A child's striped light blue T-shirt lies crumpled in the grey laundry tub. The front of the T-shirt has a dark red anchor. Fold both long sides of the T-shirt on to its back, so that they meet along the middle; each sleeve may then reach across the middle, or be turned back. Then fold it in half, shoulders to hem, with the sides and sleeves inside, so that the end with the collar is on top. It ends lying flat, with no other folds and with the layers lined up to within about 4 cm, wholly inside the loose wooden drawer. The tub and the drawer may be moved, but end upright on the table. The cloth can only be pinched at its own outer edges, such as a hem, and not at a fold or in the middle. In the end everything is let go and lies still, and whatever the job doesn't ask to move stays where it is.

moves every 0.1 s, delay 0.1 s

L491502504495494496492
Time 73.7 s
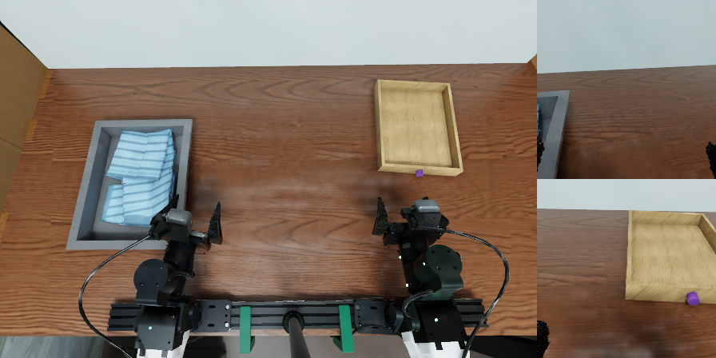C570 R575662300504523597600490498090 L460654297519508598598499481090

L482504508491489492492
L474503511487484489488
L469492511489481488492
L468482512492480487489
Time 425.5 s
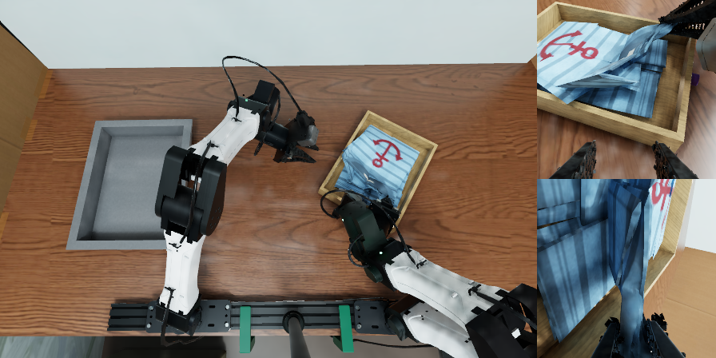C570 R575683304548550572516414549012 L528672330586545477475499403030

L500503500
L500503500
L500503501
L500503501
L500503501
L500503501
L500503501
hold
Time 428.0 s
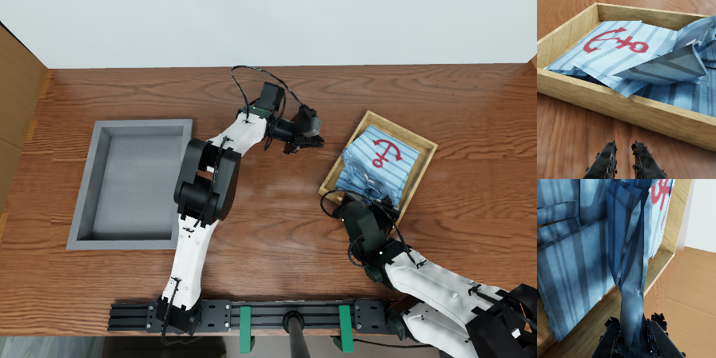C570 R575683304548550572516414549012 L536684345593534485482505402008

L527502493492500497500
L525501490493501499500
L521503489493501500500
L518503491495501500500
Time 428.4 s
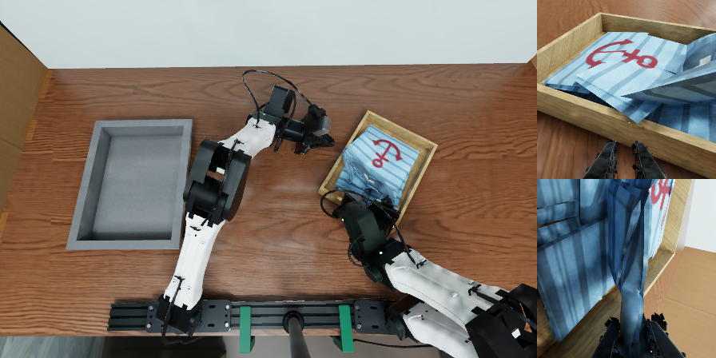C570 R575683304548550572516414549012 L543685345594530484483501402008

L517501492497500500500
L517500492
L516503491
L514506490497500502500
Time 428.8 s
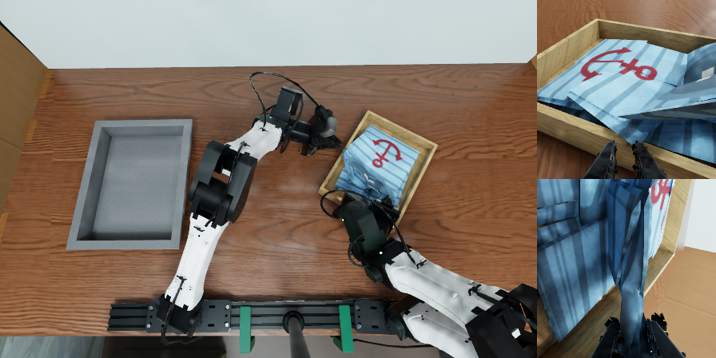C570 R575683304548550572516414549012 L548684344594528483482501402008

L512507490497499503500
L511508491497499503500
L511509491497499503500
L511509491498499503500
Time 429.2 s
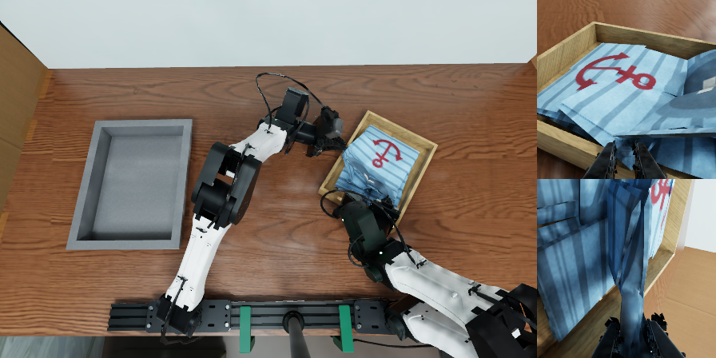C570 R575683304548550572516414549012 L551684342594529483482500402008

L508509492498499503500
L505509493498500503500
L503508494498500502500
L503508494
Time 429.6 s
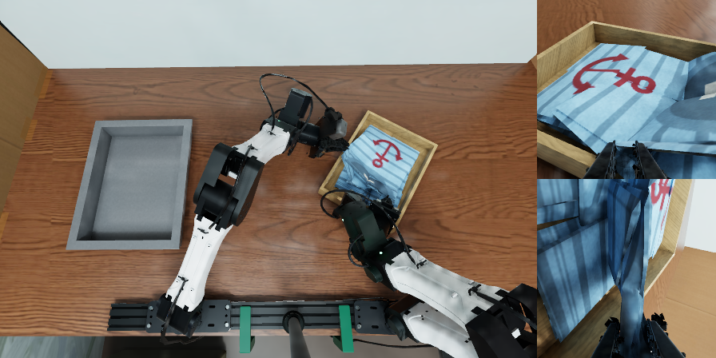C570 R575683304548550572516414549012 L552684342594530483482500402008

L503507495
L503507494
L503507495
L502507495
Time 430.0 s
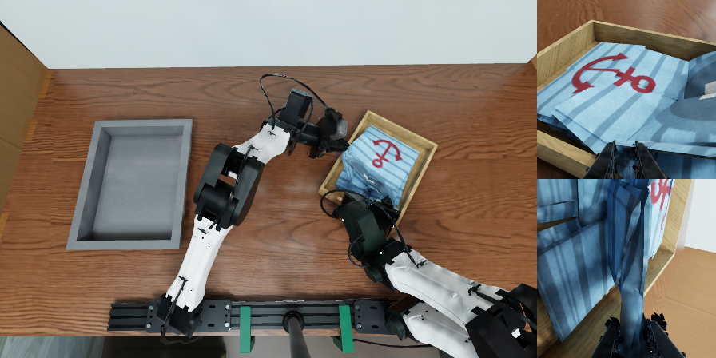C570 R575683304548550572516414549012 L553685341594530483482500402008

L501506496
L500504498
hold
hold
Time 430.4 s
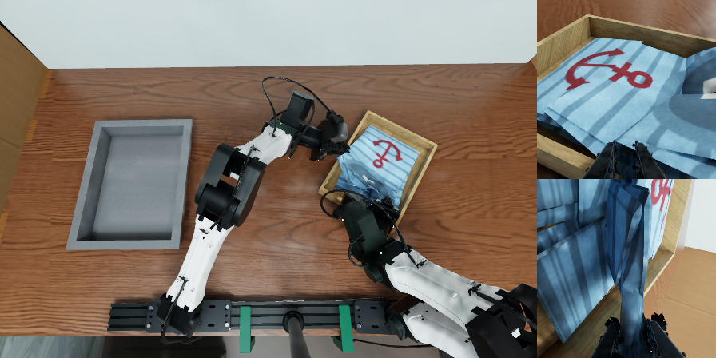C570 R575683304548550572516414549012 L553686340593531482482498402008

hold
hold
hold
hold
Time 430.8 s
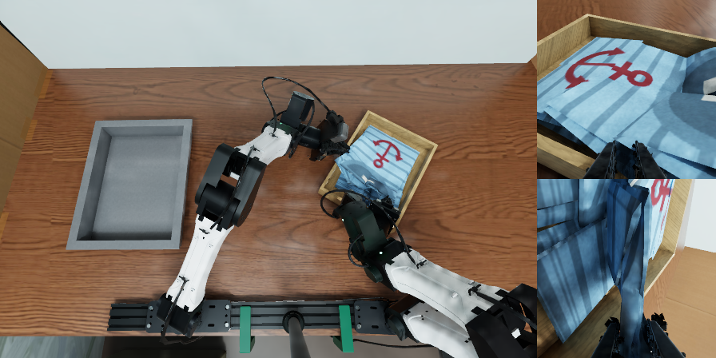C570 R575683304548550572516414549012 L553686340593531482482498402008

hold
L490497502
L480495505500500501500
L472491505501500501506
L466484510504500500506
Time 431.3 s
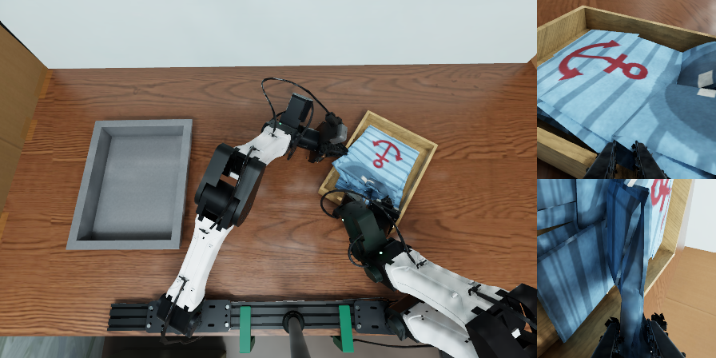C570 R575683304548550572516414549012 L551688339593532481481494402009

L459480507505499501511
L456476503508499502508
L464470493511499502511
L475463488514500500508
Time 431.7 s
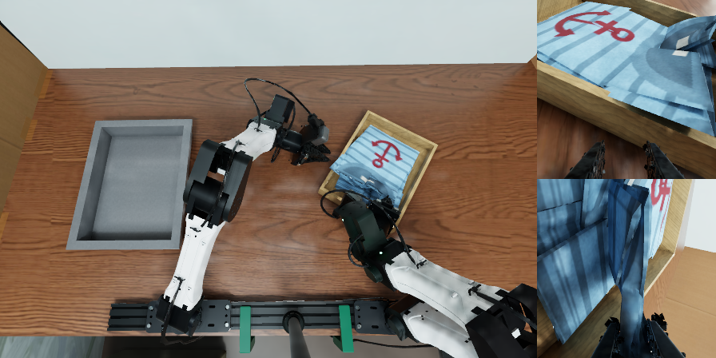C570 R575683304548550572516414549012 L538690337591536479483486402022

L483463486513500500500
L490469488511500499500
L493476491509499499500
L496479492507499500500
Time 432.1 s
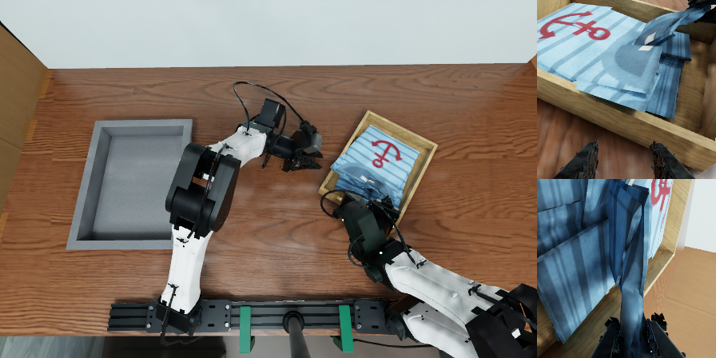C570 R575683304548550572516414549012 L533686331590539482483492402027

L498479493506499500500
L499477496506499499500
L500476496506499499500
L501476495505499499500
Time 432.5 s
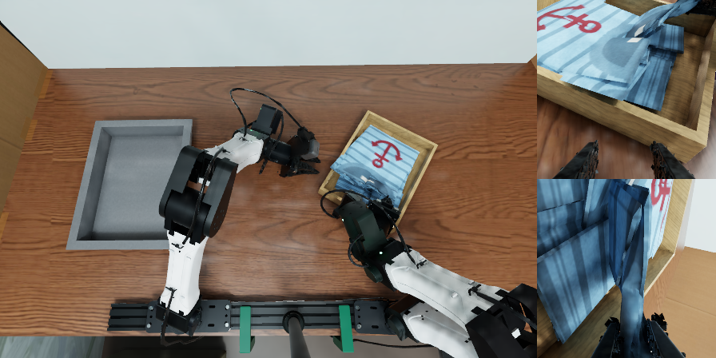C570 R575683304548550572516414549012 L532687328590541483485493401027

L502477495505499499500
L502477497505499498500
L501477500504499498500
L501478502504499498500
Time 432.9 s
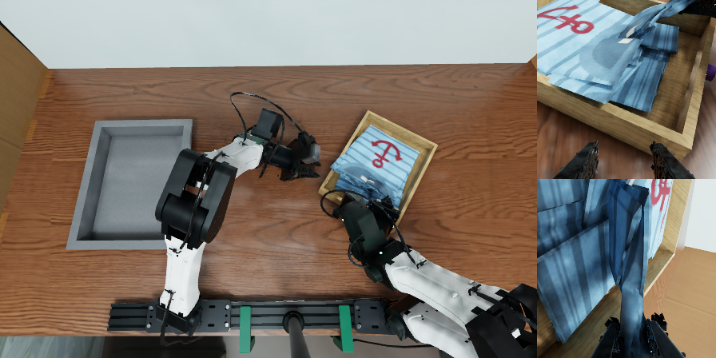C570 R575683304548550572516414549012 L532686325590542484485494401027

L501478503505500498500
L501477503505500498500
L501477504505500498500
L501480503504500498500
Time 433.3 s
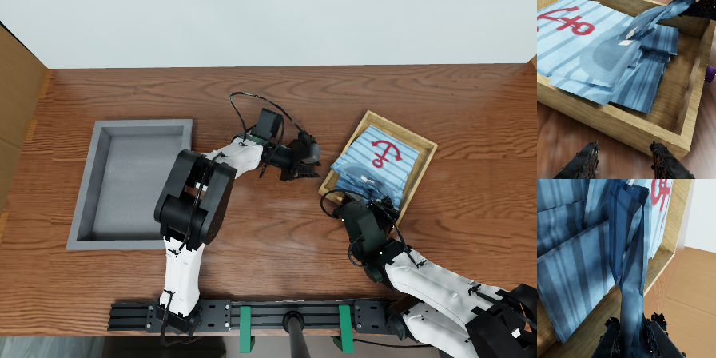C570 R575683304548550572516414549012 L532685325590541485486495401027

L500489502
L500497500
hold
hold
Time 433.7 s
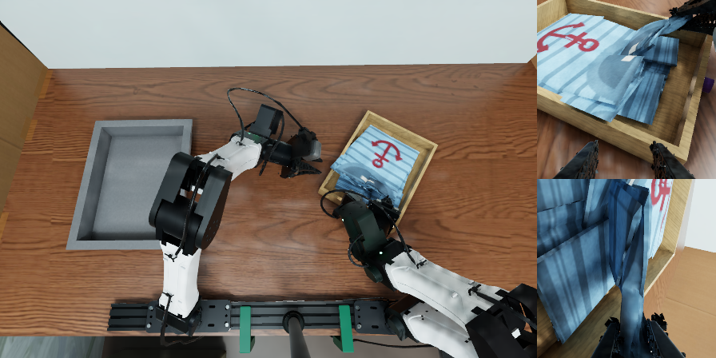C570 R575683304548550572516414549012 L532681326590541486486498401027

hold
L504505509499504497490
L508510517499508495490
L514513521501510493488
L515520516501511493493
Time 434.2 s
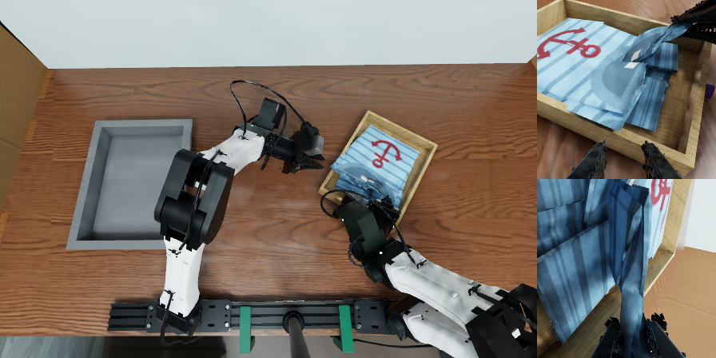C570 R575683304548550572516414549012 L534680329590539482482496402017

R500499500 L515518508501509494500
L516512505502508495500
R501498499 L516509500501506496500
R501498499 L518510498501506497500
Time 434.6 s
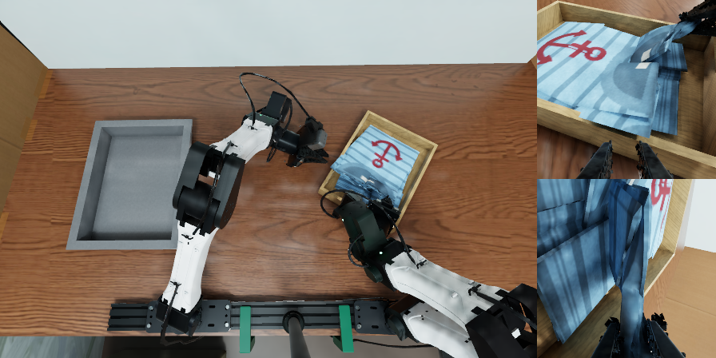C570 R575683304549550572516414549012 L538682332590536475475497403012

R502497499 L516513496500504498500
R502497499 L515515496499503499500
R502498499 L509515497
R502499498 L508516498
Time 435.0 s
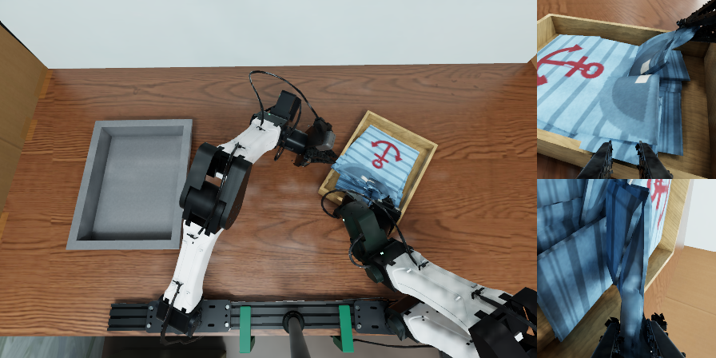C570 R575682304549550572516414549012 L542682331589535473471500404012

R503499497 L509516499
R503499496 L509517498
R504501495 L509519495497500502500
R504502495 L509521494496500503500
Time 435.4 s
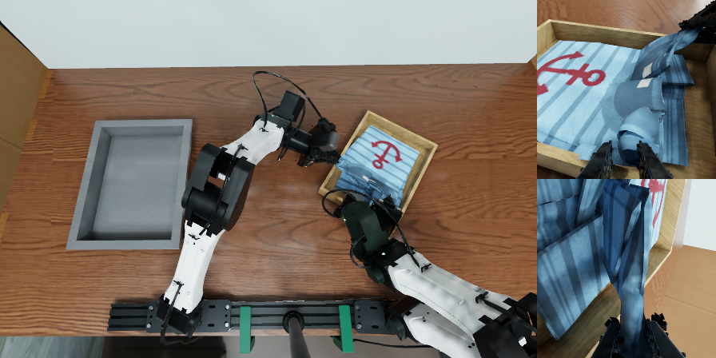C570 R575681304549549572517414548012 L545681331590534473470502405012

R505503494 L508522494496500503500
R504505493 L505522495496499503500
R503506493 L503522496496499503500
R503506493 L500523495495499503500
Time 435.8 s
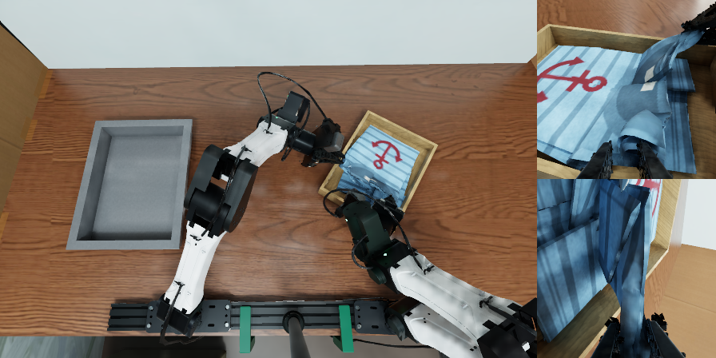C570 R576680304549549572517413547012 L547681331590534473470502405012

R503506494 L500521496496500503500
R502506494 L500521496496500503500
R502505496 L501520496497500503500
R500503498 L501519496497500502500
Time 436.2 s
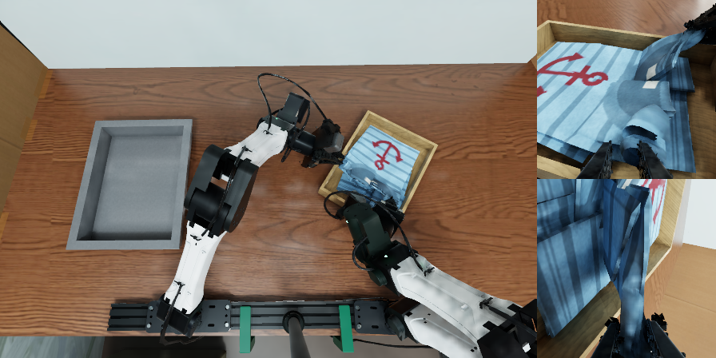C570 R577681303549549572516414548012 L547682330590535473471501404012

L500516497497500502500
L500511496
L501507497
L501502497
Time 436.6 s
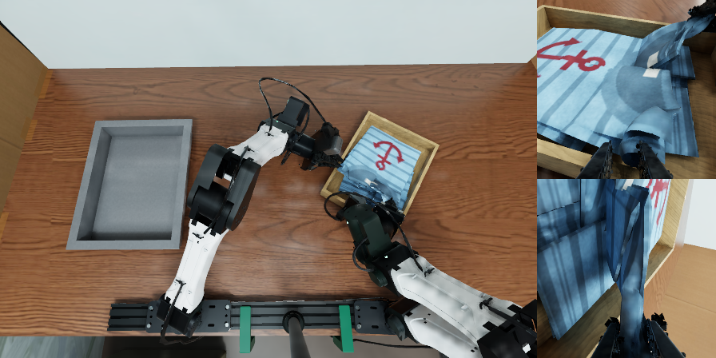C570 R577682303549550572516414549012 L547686330589536473471498404012

L501499498
L501499498
L501499499
hold
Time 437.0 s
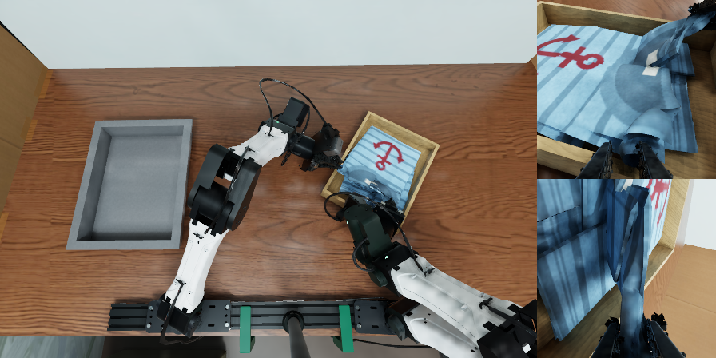C570 R577682303549550572516414549012 L547687330589536472471498404012

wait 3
R501499499 L491493503
R502499499 L482487506501501500500
R503498498 L474479510503500500507
R504499498 L471468519509499498507
R504500497 L468462522511496498508
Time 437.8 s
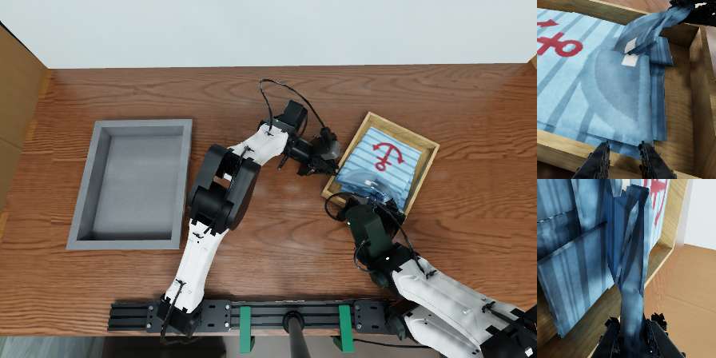C570 R577682302548550572516414548012 L543688325586538467469487406016

R504501497 L469457521514495499505
R503501497 L474453515514495499500
R502501498 L481459511512497499500
R502500499 L483467509509497500500
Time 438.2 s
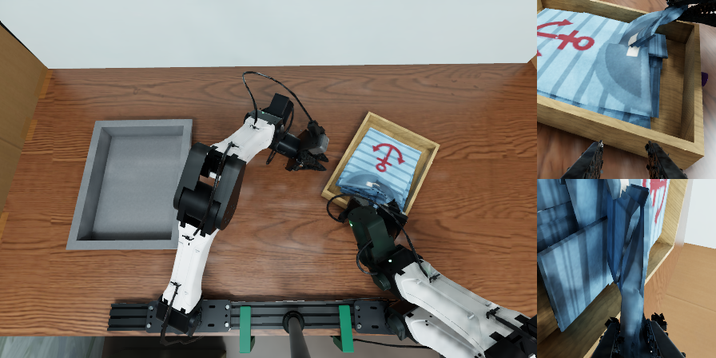C570 R578682302548550572516414548012 L536682328587540471473491404022

R502501498 L482474509508496501500
R502501498 L481474509508495501500
R502501498 L481471510508495501500
R502500499 L483470510508496500500
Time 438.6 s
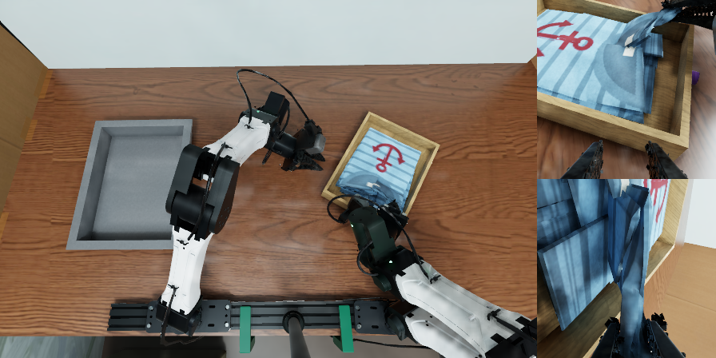C570 R578682301548550572516414549012 L533679327586543473474492404022

R502500499 L483472510507496500500
R502500499 L483474509507496500500
R502501498 L483474508507496500500
R502501499 L486475509507497500500
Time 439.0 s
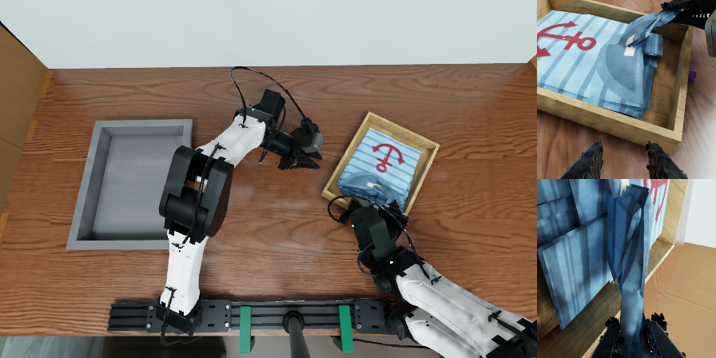C570 R578682301548550572516414549012 L531677327586544475476492403022

L488476509507497500500
L490478510507498499500
L490478510507498499500
L491477511508498498500
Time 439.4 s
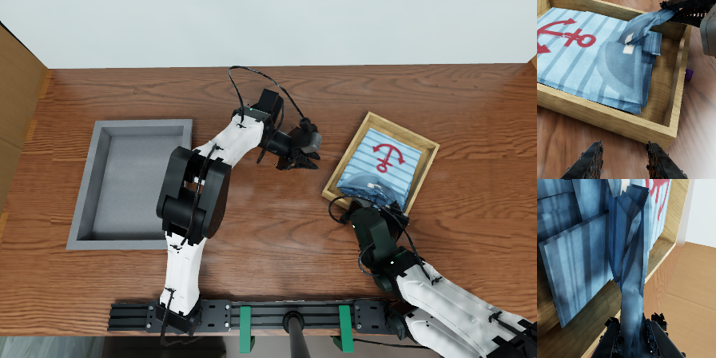C570 R579682301548550572516414549012 L530677326586545475476491403022

L491477512508498498500
L493479510507498498500
L496486506505499499500
L499494503
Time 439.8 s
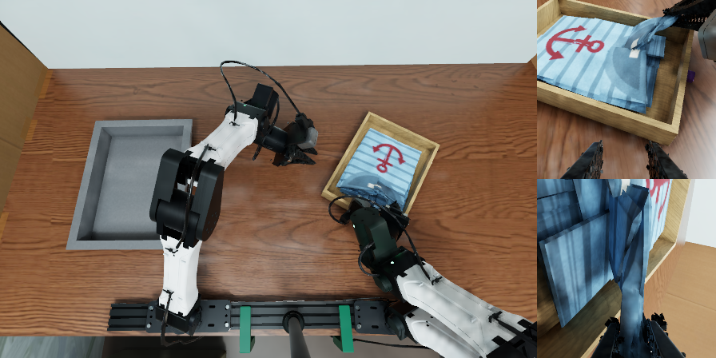C570 R579682301549550572516414549012 L527672329587545479478497402022

hold
hold
L501500502
hold
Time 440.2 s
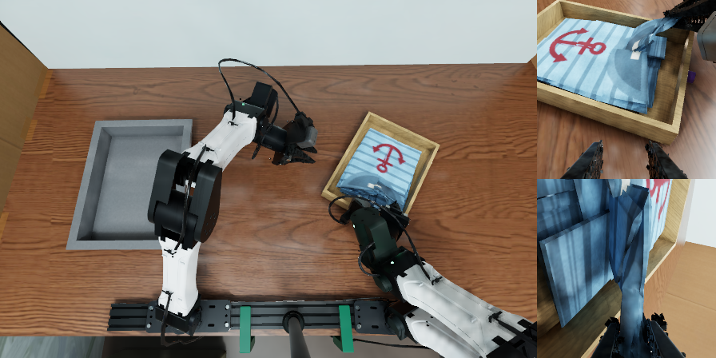C570 R579682301549550572516414549012 L527671329587546480478498402022

hold
hold
hold
hold
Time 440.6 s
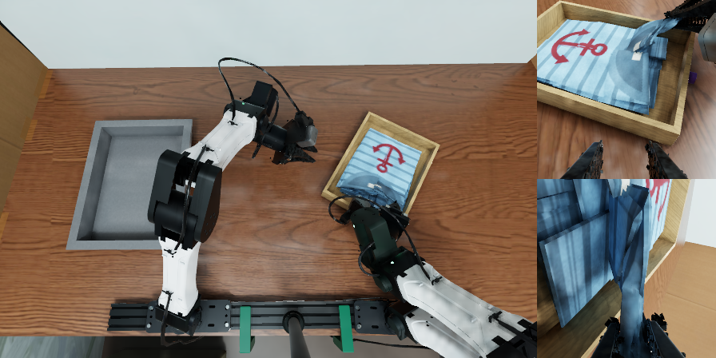C570 R579682301549550572516414549012 L527671329587546480478499402022

hold
R498500500500500500520
R497500501500500500520
R492485491500500500515
R488471481
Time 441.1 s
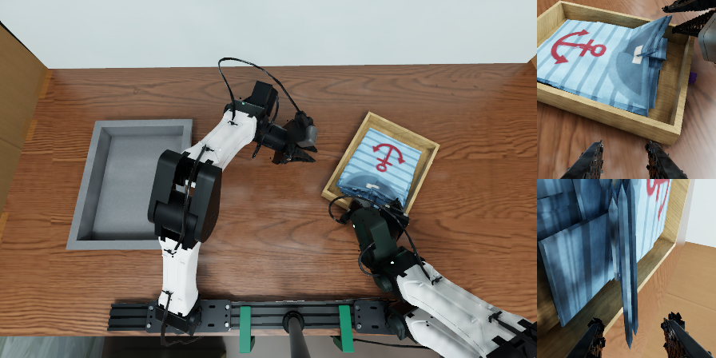C570 R579683299549552570514416552030 L527671329587546480478499402022

R497453479508502503500
R509443482515504507500
R522446476513504506500
R525449473510502504500
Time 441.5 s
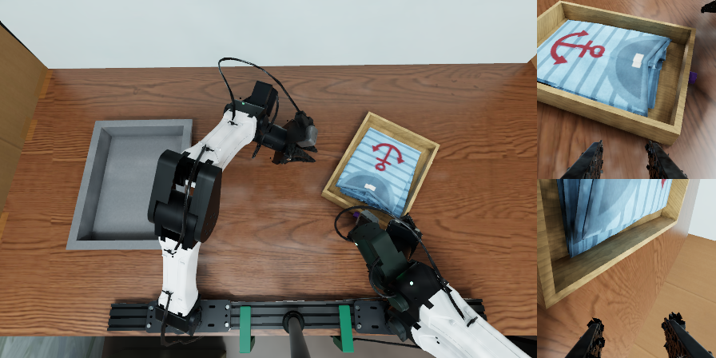C570 R582674288549554569513417555030 L527671329587546480478499402022

R515461486508501503500
R505476497505500501500
R500487501
R499489501
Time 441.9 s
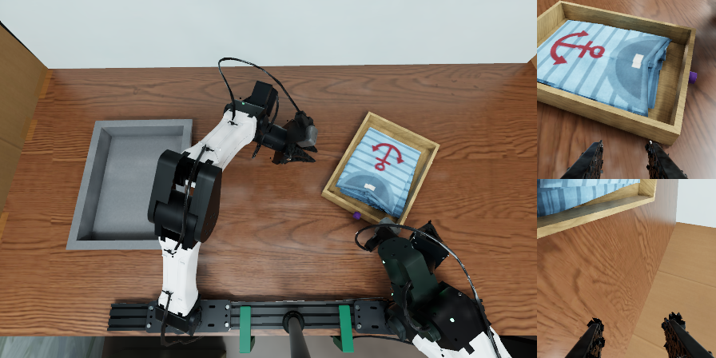C570 R587665282548550572517414548030 L527671329587546480478499402022

R499489501
R499489502
R499491502
R499495501
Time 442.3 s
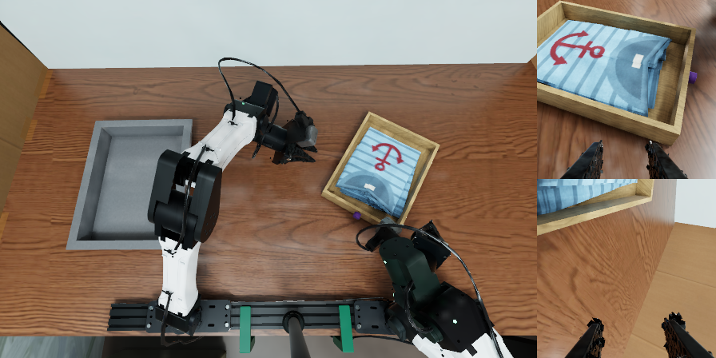C570 R587663283548550572517414548030 L527671329587546480478499402022

R500497500
hold
hold
hold
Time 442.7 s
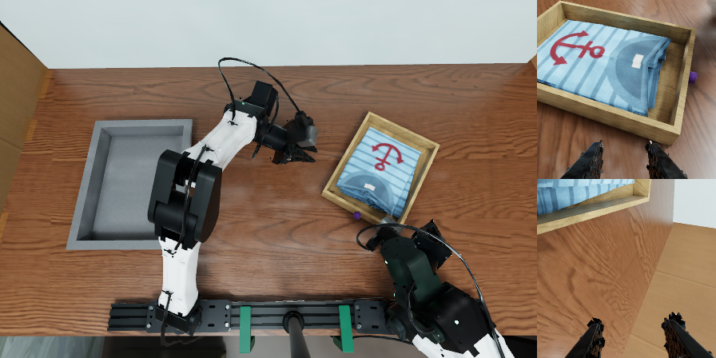C570 R587662283548549572517414548030 L527671329587546480478499402022

hold
hold
hold
hold
